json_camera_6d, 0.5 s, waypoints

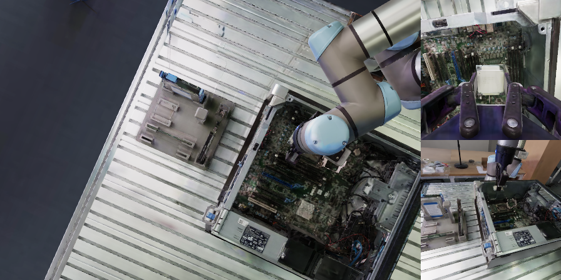R 221 0 1298, -1 4 100, 55 -84 4, 41. Camera 1494, 0 -4 -100
{"arm": {"position": [0.221, 0.000, 1.298], "rotation": [-0.838, -0.546, 0.017, 0.546, -0.837, 0.039], "gripper": 0.041}}

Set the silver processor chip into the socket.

{"arm": {"position": [0.288, 0.021, 1.393], "rotation": [-0.903, -0.430, 0.015, 0.430, -0.902, 0.042], "gripper": 0.027}}
